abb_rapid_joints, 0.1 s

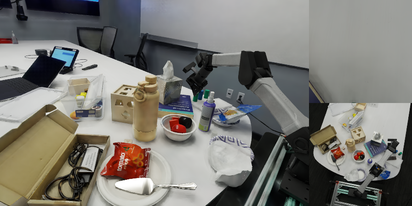R joints -27 154 141 -43 -1 -32, 543 -293 60, 51 -23 -82, 2 -96 28, 43. Camera 74 569 429, 62 -65 -44, -70 -71 7
MoveAbsJ [-26.5,153.7,141.3,-43.2,-1.3,-31.6], vmax, fine, tool0;
g_MoveTo 43.3;

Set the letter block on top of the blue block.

MoveAbsJ [-25.2,141.2,128.1,-42.8,-0.5,-29.4], vmax, fine, tool0;
g_MoveTo 42.8;
